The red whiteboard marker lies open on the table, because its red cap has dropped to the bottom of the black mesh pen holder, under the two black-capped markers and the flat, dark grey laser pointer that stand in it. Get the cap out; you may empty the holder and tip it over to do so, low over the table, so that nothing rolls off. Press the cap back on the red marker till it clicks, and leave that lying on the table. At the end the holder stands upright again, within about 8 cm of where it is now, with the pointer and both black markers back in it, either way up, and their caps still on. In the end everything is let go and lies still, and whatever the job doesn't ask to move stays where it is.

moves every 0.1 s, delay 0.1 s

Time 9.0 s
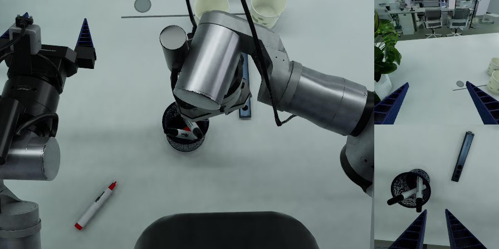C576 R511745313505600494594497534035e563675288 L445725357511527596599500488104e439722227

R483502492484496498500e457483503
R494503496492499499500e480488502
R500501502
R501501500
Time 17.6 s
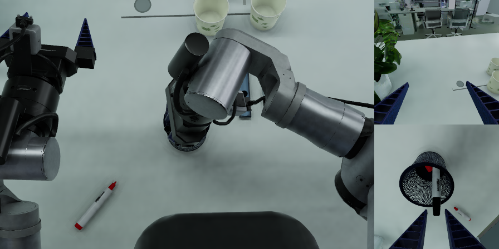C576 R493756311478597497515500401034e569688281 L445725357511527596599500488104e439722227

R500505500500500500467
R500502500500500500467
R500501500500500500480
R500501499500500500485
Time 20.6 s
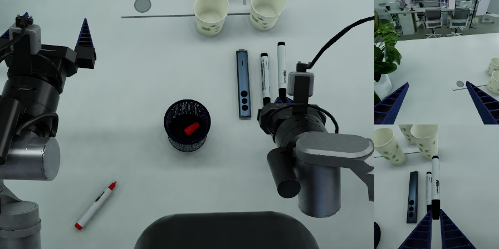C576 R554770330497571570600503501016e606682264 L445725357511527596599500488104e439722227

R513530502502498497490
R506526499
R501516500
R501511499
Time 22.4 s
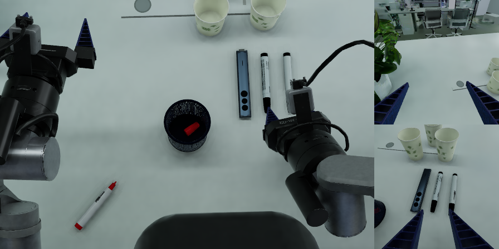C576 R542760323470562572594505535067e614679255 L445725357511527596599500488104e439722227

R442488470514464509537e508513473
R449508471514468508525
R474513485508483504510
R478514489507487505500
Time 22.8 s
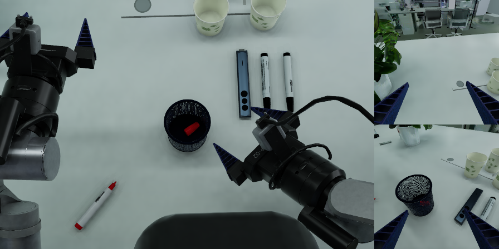C576 R522759312434544561569505572103e615686244 L445725357511527596599500488104e439722227

R480510492507487504500
R489519489504491502500e478544451
R491516494505493502500
R496509498502497502500
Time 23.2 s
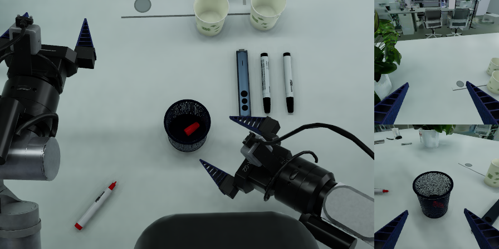C576 R512763308421535551554500584103e609699232 L445725357511527596599500488104e439722227

R504504502
R502499502
hold
Re498502497
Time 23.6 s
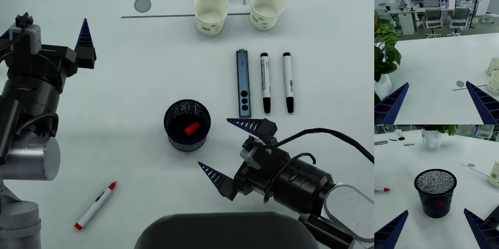C576 R514764308422535552555500583103e605704226 L445725357511527596599500488104e439722227

Re498502496
hold
hold
hold
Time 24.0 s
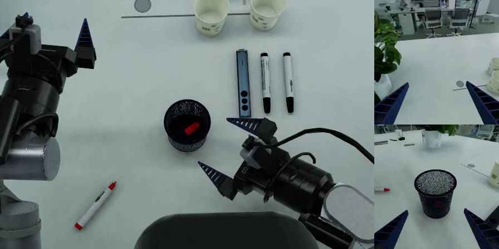C576 R513764308422534552555500583103e605704226 L445725357511527596599500488104e439722227

hold
R495503503e494506499
R491506506e490508503
R483512512
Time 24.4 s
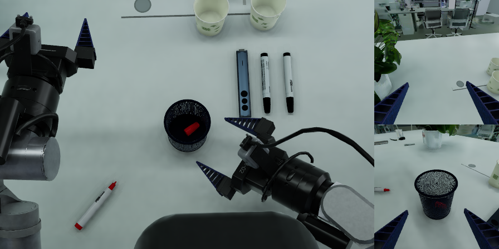C576 R511765309421534552555500584103e602706227 L445725357511527596599500488104e439722227

R477516517
R474516517
R477516517
R483512513
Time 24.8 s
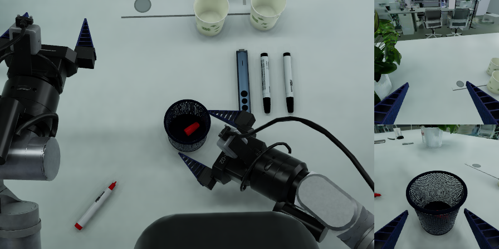C576 R501771316422534552555500583103e594711232 L445725357511527596599500488104e439722227

R490509508
R496505503500500500464
R499501502500501501464
R501500501500501500476
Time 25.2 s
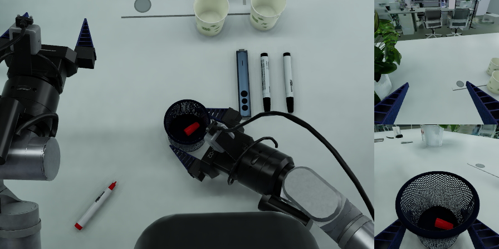C576 R499773318421534552555500583086e590713235 L445725357511527596599500488104e439722227

R501501500500500500482e503497504
R500501500500499500482
R500501501500500500482
hold
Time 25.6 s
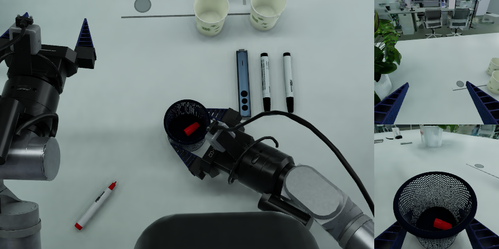C576 R498773318421534552555500583086e590713235 L445725357511527596599500488104e439722227

hold
hold
hold
hold
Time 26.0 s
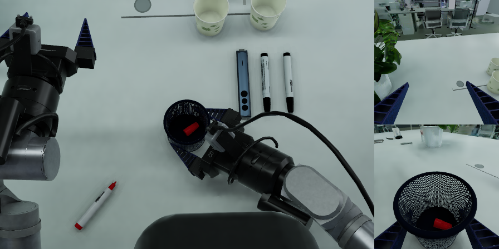C576 R498773318421533552555500583086e590713235 L445725357511527596599500488104e439722227

hold
R501495499
R501490499
R502479492493502505490
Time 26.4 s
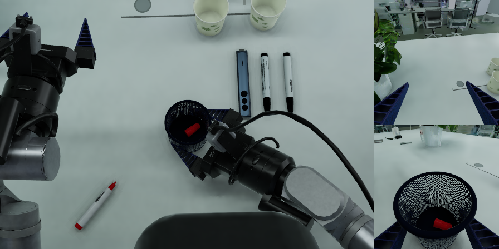C576 R500772317422535552556501583086e594710237 L445725357511527596599500488104e439722227

R502469485486505510490
R506471473478507515490e534470508
R506476463471509520490
R510485460468511522490
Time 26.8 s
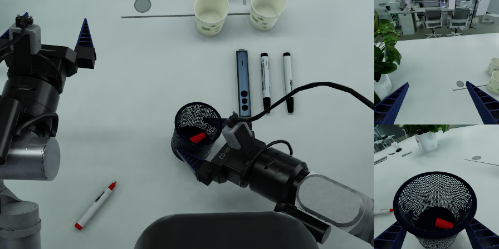C576 R503762308421535550561539569086e605701238 L445725357511527596599500488104e439722227

R511490461468511522490
R513498463467512522490
R514503464467512521490
R513509470467512520490e503497476
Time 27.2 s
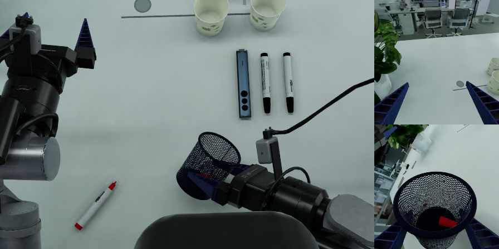C576 R509762291418534546550582527086e609699225 L445725357511527596599500488104e439722227

R512512476468512518490e501498485
R509511490472511516490
R506507501474511515490
R505502509478510513490
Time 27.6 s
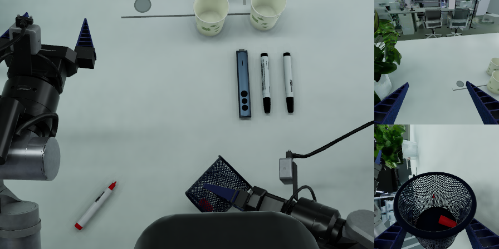C576 R513767285418535545528594479086e610699220 L445725357511527596599500488104e439722227

R504500508482507511490
R504498507484506510490
R504497507486506509490
R503496507486506508490
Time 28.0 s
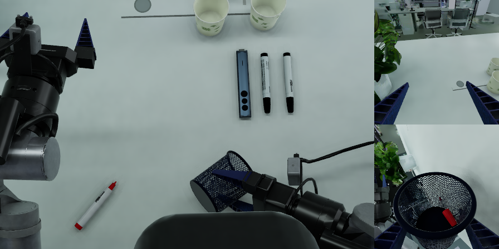C576 R515767288418535545511587453086e610699223 L445725357511527596599500488104e439722227

R504495507485506507490
R504494508486506507490
R502493507487506507490
R501494505491504505490
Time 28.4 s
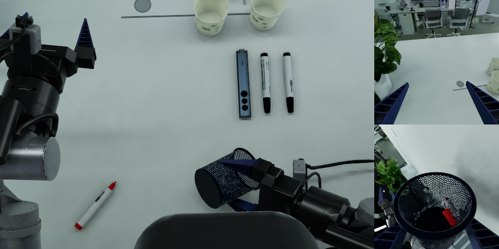C576 R517766290419537545497575434086e612697226 L445725357511527596599500488104e439722227

R500495504495502503490e504495509
R499496503497501502490e502497507
R498497501
R497497501
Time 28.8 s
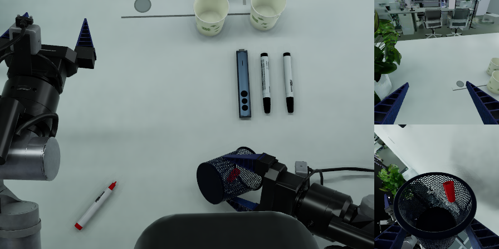C576 R518765291419538544494571429086e613696228 L445725357511527596599500488104e439722227

R498497502
R498497502
R498497501
R498497501
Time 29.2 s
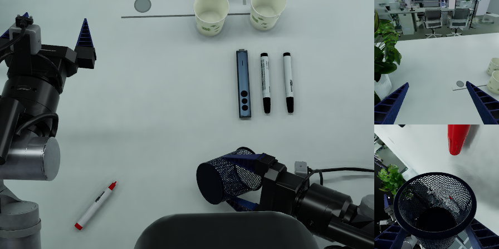C576 R517765291419537545494571430086e613696228 L445725357511527596599500488104e439722227

R499498501
hold
hold
R498498499506498497490
R496497497511495495490
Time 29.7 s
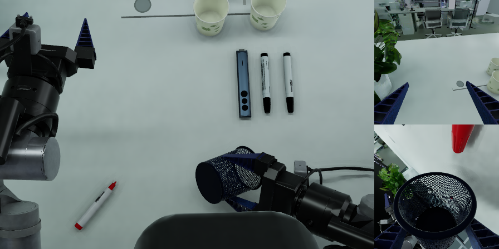C576 R517764292419537545496574433086e612696227 L445725357511527596599500488104e439722227

R492494494521491490490
R490491493530488485490
R487488503533487483490
R487487513535487481490
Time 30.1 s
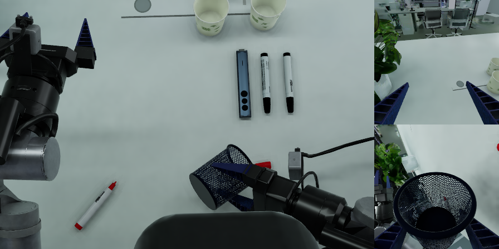C576 R513762290418535545522592468086e612696226 L445725357511527596599500488104e439722227

R487487522536487480490
R487490525535487480490
R486495525535487479490
R486499524535487479490
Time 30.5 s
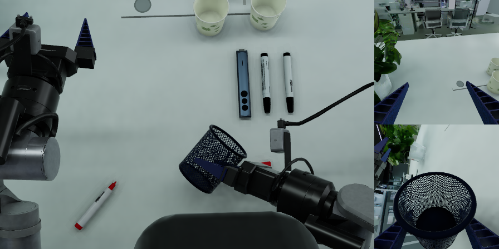C576 R508758300420534549551582526086e610697233 L445725357511527596599500488104e439722227

R486504524534486479490
R487509526534487478490
R488513526534488477490
R488517524533487477490
